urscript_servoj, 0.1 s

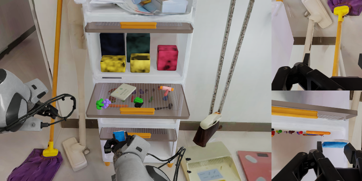R joints -13 -73 83 -143 31 165 43, 294 113 304, 91 21 -35, -24 97 -2, 46. L joints 3 -63 7 -160 2 127 6, 355 435 345, 51 -1 -86, 1 100 0, 89. Camera -322 33 947, 83 2 -56, 3 -100 0
servoj([-0.2213, -1.2667, 1.4430, -2.4982, 0.5363, 2.8725, 0.7562]) # right
rq_move(123) # right
servoj([0.0488, -1.1025, 0.1170, -2.7861, 0.0373, 2.2173, 0.1109]) # left
rq_move(0) # left

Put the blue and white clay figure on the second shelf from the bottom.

servoj([-0.3654, -1.3275, 1.5037, -2.4296, 0.5495, 2.9136, 0.8263]) # right
rq_move(238) # right
